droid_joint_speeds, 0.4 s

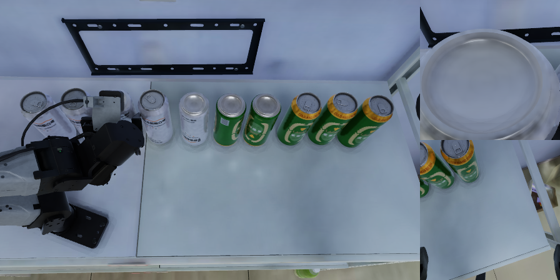R joints -12 77 97 -83 -7 -12, 278 -349 309, 46 2 -89, 4 -100 -1, 98. L joints -44 50 18 -19 -50 -44, 238 261 112, 83 27 -49, 32 -95 2, 75. Camera -22 -20 713, 42 11 -90, 33 -94 4

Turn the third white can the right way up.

[0.00, 0.00, 0.00, 0.00, 0.00, 0.00, 0.00, 0.08, 0.03, -0.01, 0.04, 0.03, 0.03, 0.25]
